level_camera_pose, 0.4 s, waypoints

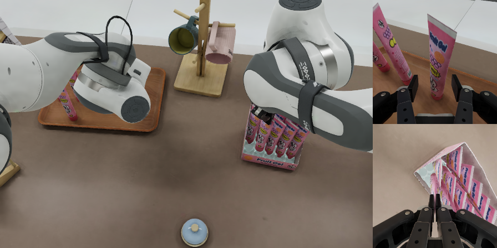R 202 686 493, 3 100 0, 75 -2 66, 5. L -228 785 751, -31 49 81, 94 1 35, 58. Camera 851, -1 82 57, 100 1 0
R550672373503600500575498566005 L443696438469549581594501535058

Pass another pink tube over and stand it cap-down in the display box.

R550675374502600501575497566000 L444698439470550581594500534034
